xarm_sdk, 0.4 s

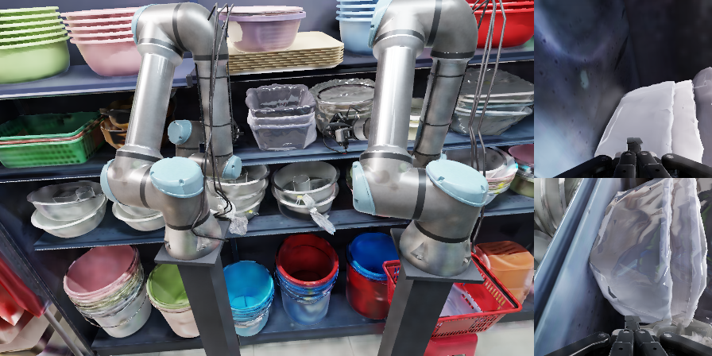R 548 -70 87, 72 62 -31, 24 21 95, 0. L 502 274 92, 82 -42 -38, 34 -17 93, 0. Camera -559 -4 559, 83 14 -53, 13 -99 -6
right.set_servo_cartesian([547.7, -70.4, 86.6, 108.3, 0.1, 130.5])
right.set_gripper_position(0)
left.set_servo_cartesian([501.9, 274.1, 91.9, 112.1, 0.3, 62.9])
left.set_gripper_position(0)

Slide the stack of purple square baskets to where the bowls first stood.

right.set_servo_cartesian([592.0, -29.7, 66.4, 108.2, 0.0, 128.8])
left.set_servo_cartesian([561.3, 240.4, 68.4, 112.0, 0.3, 61.1])
left.set_gripper_position(2)
